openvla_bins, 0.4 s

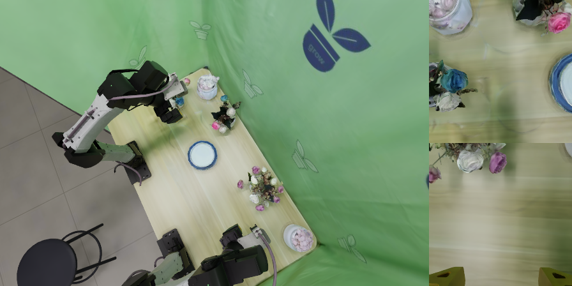R 90 303 691, 36 -4 93, 54 83 -18, 43. L -151 -147 789, 41 -1 91, 45 87 -20, 94. Camera 1035, 0 -24 -97

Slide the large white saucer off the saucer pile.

116 96 162 129 111 107 78 128 128 128 128 128 128 255
